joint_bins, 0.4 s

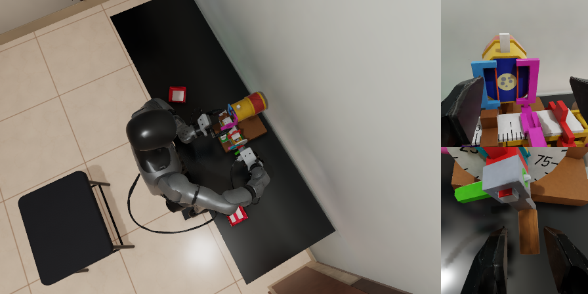R joints -75 -55 100 35 53 -29 43, 333 -100 68, 16 71 -68, 97 2 26, 33. L joints -27 40 -56 -42 -32 15 72, 291 48 189, 99 -9 6, -9 -100 0, 79. Camera 87 -322 1257, 12 25 -96, 90 -44 0

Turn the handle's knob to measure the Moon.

126 113 127 120 130 124 136 107 140 149 123 100 131 126 127 254
